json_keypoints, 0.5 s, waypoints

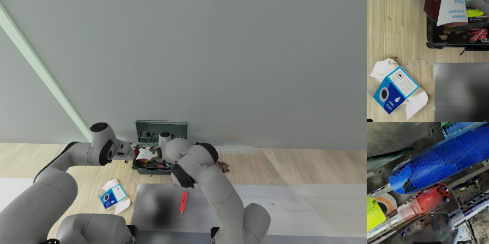R 492 92 75, -19 7 -98, -43 -90 2, 0. L 322 306 400, -3 0 -100, 0 -100 0, 78. Camera -94 -54 1204, 66 1 -75, 2 -100 1
{"right": {"points": [514.8, 84.2, 192.5, 496.3, 101.5, 74.8, 487.7, 83.4, 75.2]}, "left": {"points": [326.0, 305.3, 519.8, 321.8, 256.9, 399.7, 321.9, 354.4, 400.1]}}

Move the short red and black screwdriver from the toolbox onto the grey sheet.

{"right": {"points": [513.7, 86.0, 192.2, 500.9, 120.1, 74.8, 478.0, 72.3, 75.4]}}
